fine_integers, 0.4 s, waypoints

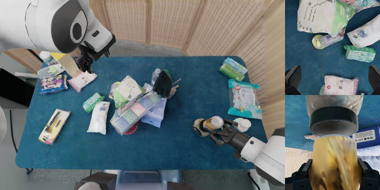R 405 -295 152, 56 66 -50, -76 65 0, 50. L 542 222 368, -1 0 -100, -87 49 1, 85. Camera 244 12 848, 36 5 -93, 12 -99 -1
40466,-29453,15176,-8983,19426,5115,5028,54237,22218,36766,15922,-27048,-86,8496

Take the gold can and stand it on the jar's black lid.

40574,-29480,14226,-9114,19366,5186,1018,54274,22217,36768,15980,-27012,-101,8500
